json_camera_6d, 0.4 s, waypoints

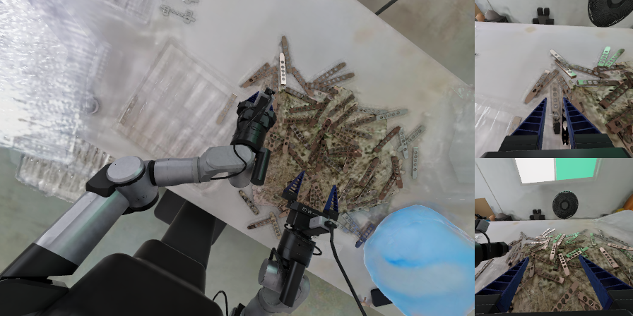R 236 66 597, 40 -91 14, 90 41 12, 103. L 85 -204 674, 30 -83 48, 92 37 8, 36. Camera 756, 0 18 -98
{"right": {"position": [0.236, 0.066, 0.597], "rotation": [0.167, -0.075, -0.983, 0.902, 0.414, 0.122], "gripper": 0.103}, "left": {"position": [0.085, -0.204, 0.674], "rotation": [0.244, -0.418, -0.875, 0.924, 0.375, 0.079], "gripper": 0.036}}

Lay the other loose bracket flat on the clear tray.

{"right": {"position": [0.236, 0.066, 0.597], "rotation": [0.167, -0.075, -0.983, 0.902, 0.414, 0.122], "gripper": 0.103}, "left": {"position": [0.086, -0.218, 0.715], "rotation": [0.258, -0.413, -0.874, 0.908, 0.412, 0.073], "gripper": 0.030}}
